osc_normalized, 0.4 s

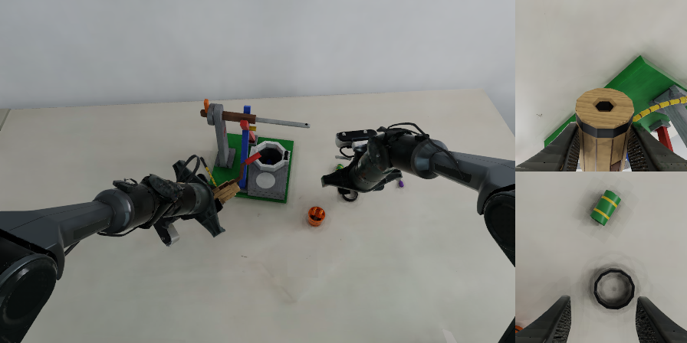R 396 -208 52, 27 3 -96, 6 -100 -1, 48. L 368 100 81, 48 -35 -81, 83 48 29, 35. Camera -2 27 714, 56 -3 -83, -5 -100 0

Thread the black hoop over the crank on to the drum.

[0.004, -0.023, -0.041, -0.012, 0.002, -0.005, 0.02, 0.000, 0.000, 0.000, 0.000, 0.000, 0.000, 0.52]
